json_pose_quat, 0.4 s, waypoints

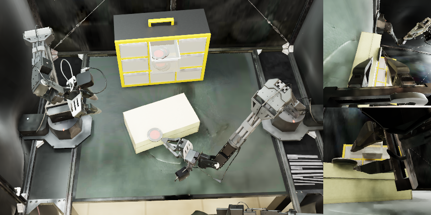R -129 58 98, 49 86 -14, -5 19 98, 42. L -58 303 268, 15 -69 -71, 97 23 -1, 61. Camera -747 101 1264, 56 -3 -83, -4 -100 0
{"right": {"position": [-0.129, 0.058, 0.098], "rotation": [0.212, 0.141, 0.742, 0.620], "gripper": 0.042}, "left": {"position": [-0.058, 0.303, 0.268], "rotation": [0.296, 0.573, 0.725, -0.242], "gripper": 0.061}}

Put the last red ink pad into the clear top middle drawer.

{"right": {"position": [-0.111, 0.088, 0.092], "rotation": [0.218, 0.211, 0.677, 0.671]}, "left": {"rotation": [0.295, 0.572, 0.726, -0.241]}}
